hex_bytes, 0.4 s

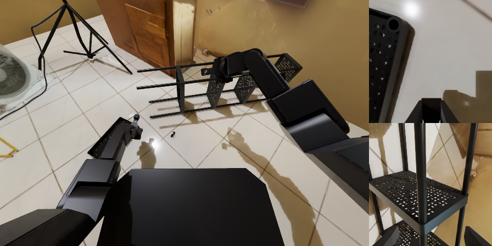R 161 378 500, -14 72 68, -13 -69 71, 59. L -294 684 310, -7 95 29, 98 12 -16, 15. Base. Camera 765, 1 87 50, 100 -1 0

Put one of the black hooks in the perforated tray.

8008008008008008006645643A47808C9749929FFF800800800
